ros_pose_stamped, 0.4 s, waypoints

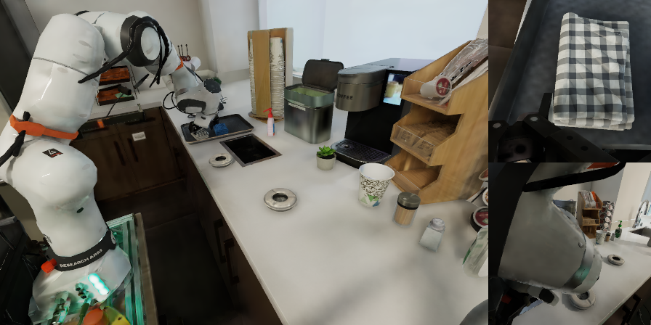R 467 582 44, -6 66 -75, 99 11 2, 88. Camera 202 -547 484, 34 80 -49, 90 -43 -9
pose: {position: {x: 0.4667, y: 0.5821, z: 0.0442}, orientation: {x: -0.620, y: -0.699, z: -0.246, w: 0.258}}
gripper: {position: 0.0880}

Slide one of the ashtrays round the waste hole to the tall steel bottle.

pose: {position: {x: 0.4475, y: 0.4954, z: 0.0693}, orientation: {x: -0.597, y: -0.759, z: -0.183, w: 0.185}}
